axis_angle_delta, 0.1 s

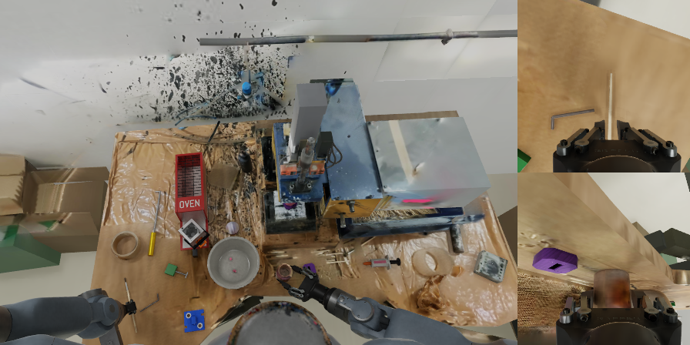R 287 -77 29, 54 70 -47, -79 62 0, 52. L 201 415 21, 17 6 -98, -33 95 0, 17. Camera 48 24 1187, 47 -3 -88, -5 -100 1

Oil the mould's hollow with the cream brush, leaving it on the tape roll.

right position: 0.0 0.0 0.0; rotation: -0.08 0.84 -0.54 0.1; gripper: 1.0
left position: 0.0 -0.1 -0.5; rotation: -0.48 0.87 -0.08 0.1; gripper: 1.7
